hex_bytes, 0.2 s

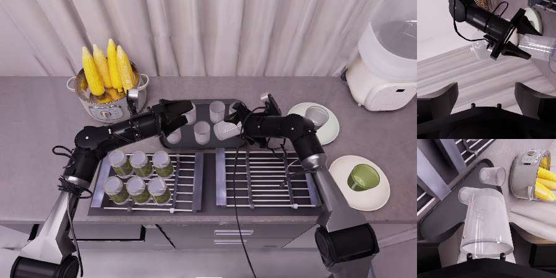R 69 656 438, -62 64 45, -54 -77 34, 58. L -65 512 380, 89 10 44, -22 95 23, 85. Camera 859, -1 86 51, 100 1 0

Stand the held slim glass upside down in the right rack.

87387978C73584799B7DD82482E822800818807016
